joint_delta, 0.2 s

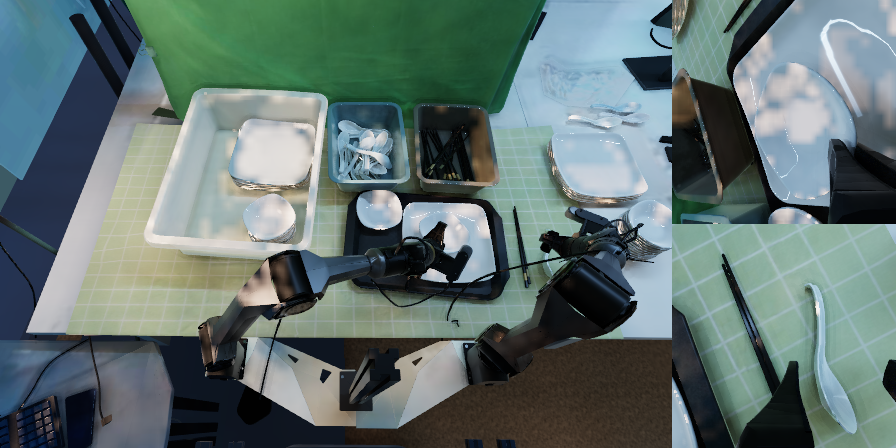R joints -48 90 -47 23 31 -39, 256 -520 74, 38 -18 -91, -44 -90 -1, 69. L joints -70 123 -94 32 31 31, 253 -203 78, 45 -47 -76, -68 37 -64, 4. Camera -136 46 925, 47 1 -88, 2 -100 0

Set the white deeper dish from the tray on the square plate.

R500500500500500500501 L474516537675451322496
